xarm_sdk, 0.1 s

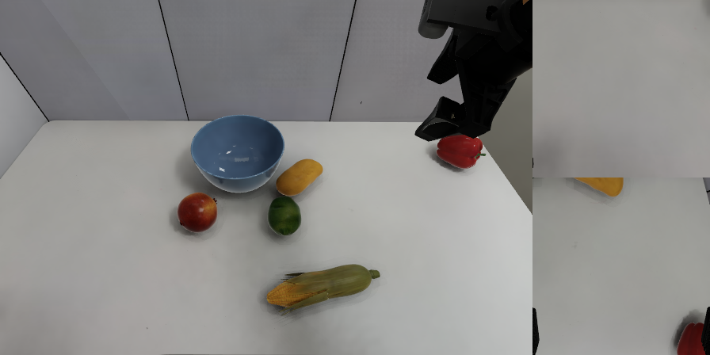R 327 -236 302, 39 16 -90, 88 -35 32, 86. L 98 329 227, 76 10 -64, 13 -99 -1, 100. Camera 10 -22 521, 65 0 -76, 1 -100 0
right.set_servo_cartesian([327.2, -236.5, 301.9, 160.4, -16.3, 74.3])
right.set_gripper_position(733)
left.set_servo_cartesian([98.2, 329.3, 226.6, -179.0, -49.9, 6.5])
left.set_gripper_position(850)

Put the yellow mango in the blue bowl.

right.set_servo_cartesian([373.0, -199.5, 261.1, 164.4, -12.2, 89.2])
right.set_gripper_position(717)
